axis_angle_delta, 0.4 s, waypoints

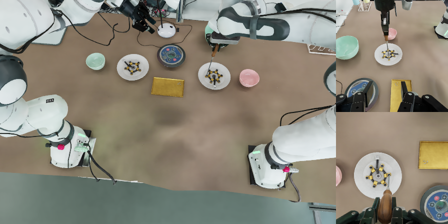R 479 -202 283, 2 0 -100, -3 100 0, 24. L 447 113 421, 2 -70 -71, -100 -2 0, 49. Camera -230 -12 1044, 40 3 -92, 9 -100 1

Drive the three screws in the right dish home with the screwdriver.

right position: 0.1 0.0 -0.4; rotation: -0.53 -0.63 -0.58 0.2; gripper: 0.0
left position: 0.0 0.0 0.0; gripper: 4.8
